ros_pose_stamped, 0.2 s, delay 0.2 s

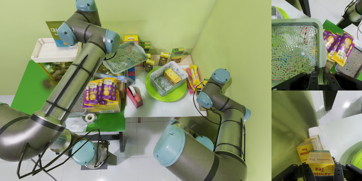R 326 -432 149, 12 -20 -97, 28 95 -16, 50. L 473 213 382, 0 -1 -100, -54 84 0, 13. Camera -83 43 1013, 48 -1 -88, -3 -100 -1
right_pose: {position: {x: 0.3262, y: -0.4316, z: 0.1486}, orientation: {x: 0.136, y: 0.984, z: -0.089, w: 0.074}}
right_gripper: {position: 0.0503}
left_pose: {position: {x: 0.4733, y: 0.2132, z: 0.3824}, orientation: {x: 0.284, y: -0.959, z: 0.003, w: 0.001}}
left_gripper: {position: 0.0131}

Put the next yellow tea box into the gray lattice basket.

right_pose: {position: {x: 0.3270, y: -0.4307, z: 0.1540}, orientation: {x: 0.136, y: 0.984, z: -0.089, w: 0.074}}
right_gripper: {position: 0.0456}
left_gripper: {position: 0.0001}
